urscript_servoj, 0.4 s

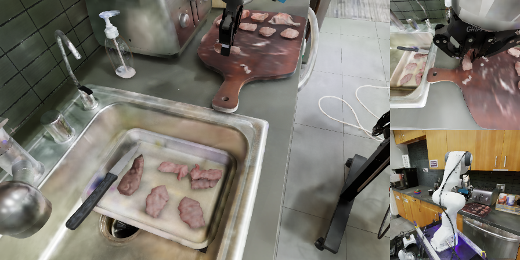R joints 21 19 12 -123 -8 148 24, 499 328 83, 9 6 -99, 25 -97 -4, 26. Camera 252 797 422, 39 -49 -78, -83 -56 -7
servoj([0.3721, 0.3285, 0.2046, -2.1554, -0.1482, 2.5905, 0.4174])
rq_move(178)

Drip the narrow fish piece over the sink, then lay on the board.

servoj([0.2886, 0.1864, 0.1794, -2.3353, -0.0797, 2.6527, 0.3870])
rq_move(253)
